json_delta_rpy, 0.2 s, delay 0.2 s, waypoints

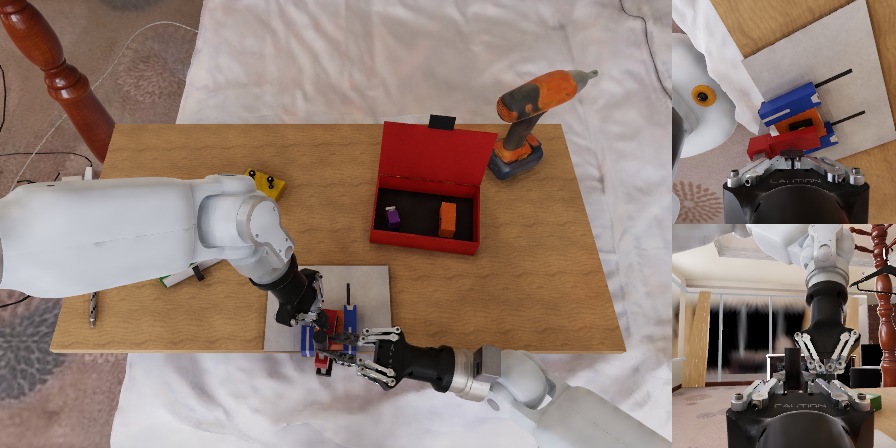R 360 27 262, 10 98 17, 100 -10 0, 20. L 399 27 212, -15 -39 -91, 93 -37 1, 0. Camera 147 -7 987, 50 3 -87, 6 -100 -1

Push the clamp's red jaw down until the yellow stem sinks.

{"right": {"position": {"x": -0.2, "y": 0.5, "z": 0.5}, "rotation": {"roll": 0.3, "pitch": -0.2, "yaw": 0.1}, "grip": 0.00}, "left": {"position": {"x": -0.7, "y": 2.7, "z": -10.6}, "rotation": {"roll": -0.2, "pitch": 0.6, "yaw": -0.3}}}
